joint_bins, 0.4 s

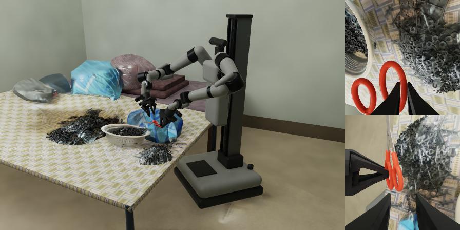R joints -48 31 -44 -97 72 70 -18, 443 20 222, -7 66 -75, 69 -51 -52, 31. L joints -51 68 -70 -126 -46 -5 -42, 401 99 168, 36 -30 -88, -34 84 -43, 9. Camera 930 1693 850, -33 -88 -34, -94 35 0

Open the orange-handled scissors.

127 115 120 136 115 128 126 85 128 128 128 128 128 128 128 0
